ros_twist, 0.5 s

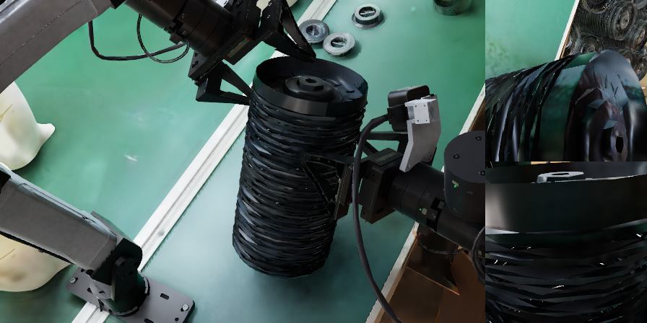R 218 149 197, 26 96 -10, 82 -27 -50, 98. L 264 246 245, 22 -59 -78, 33 -71 63, 98. Camera -114 -41 706, 43 45 -78, 48 -85 -22

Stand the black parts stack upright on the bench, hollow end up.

right_twist: {linear: {x: -0.089, y: -0.004, z: -0.009}, angular: {x: -0.14, y: -0.47, z: 0.01}}
right_gripper: {position: 0.098}
left_twist: {linear: {x: -0.116, y: 0.011, z: 0.013}, angular: {x: -0.07, y: -0.30, z: -0.19}}
left_gripper: {position: 0.098}
